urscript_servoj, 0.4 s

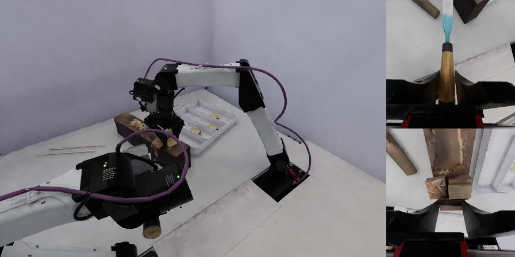R joints 45 121 116 -76 6 32, 291 -12 130, 18 3 -98, 21 -98 1, 53. L joints -108 42 51 -86 -45 -83, 60 179 171, 63 -35 -69, -37 -92 13, 33. Camera -251 274 633, 65 -47 -60, -59 -81 0
servoj([0.7812, 2.1162, 2.0217, -1.3316, 0.1014, 0.5652]) # right
rq_move(110) # right
servoj([-1.8866, 0.7364, 0.8945, -1.5096, -0.7835, -1.4501]) # left
rq_move(165) # left

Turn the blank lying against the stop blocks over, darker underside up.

servoj([0.9099, 1.7452, 1.5334, -0.8132, 0.4247, 0.6435]) # right
rq_move(157) # right
rq_move(195) # left
